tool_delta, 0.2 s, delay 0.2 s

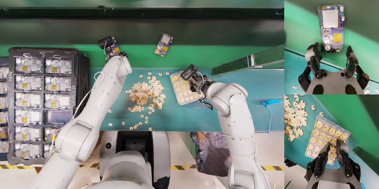R 243 758 58, -26 90 34, 70 -6 71, 18. L -152 850 200, -20 89 42, 92 1 40, 83. Camera 854, -1 100 -2, 100 1 0

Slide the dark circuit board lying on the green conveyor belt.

R500500500500500500490 L501499500500500500467
